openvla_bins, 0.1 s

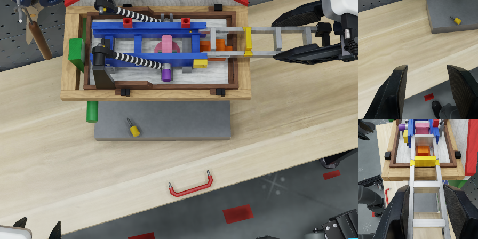R 118 -90 554, -87 14 48, -1 -96 27, 35. L -185 142 639, 8 -60 80, 99 11 -2, 41. Camera 791, 0 -26 -96

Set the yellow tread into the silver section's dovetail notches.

125 128 127 128 127 127 0 128 128 128 128 128 128 130
